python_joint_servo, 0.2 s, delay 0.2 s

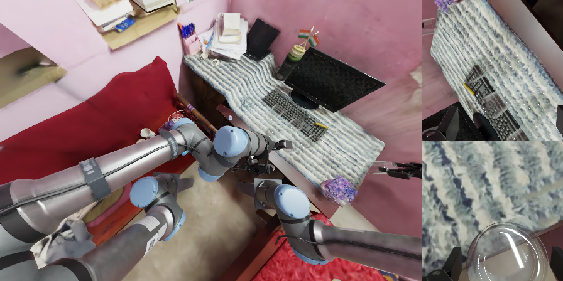R joints -160 -121 -92 -57 111 268, 180 -924 73, 33 13 -94, 36 -93 0, 82. L joints -135 -85 -129 -15 66 126, 207 -234 269, 16 -71 -68, 8 70 -71, 87. Camera 69 13 754, 30 4 -95, 6 -100 -2
right.servo_j([-2.795, -2.112, -1.614, -1.002, 1.936, 4.671])
right.gripper.move(0.082)
left.servo_j([-2.349, -1.477, -2.247, -0.258, 1.156, 2.199])
left.gripper.move(0.087)

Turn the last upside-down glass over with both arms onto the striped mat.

right.servo_j([-2.795, -2.108, -1.619, -0.999, 1.937, 4.677])
right.gripper.move(0.040)
left.gripper.move(0.088)
